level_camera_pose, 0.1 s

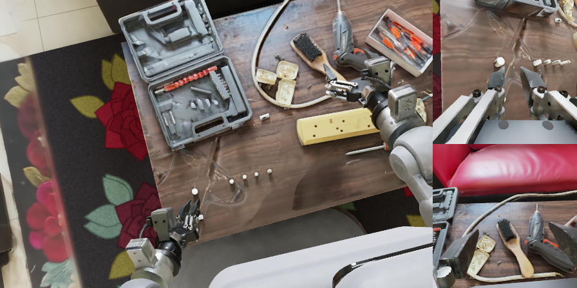R 268 1079 334, -28 59 76, 94 0 35, 88. L -48 1215 39, 29 70 66, 88 -46 9, 20. Camera 1274, 0 99 14, 100 0 0
R567770334472559576594500535088 L488804260529570566588454509020

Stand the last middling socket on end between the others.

L488803258527574561583450524019
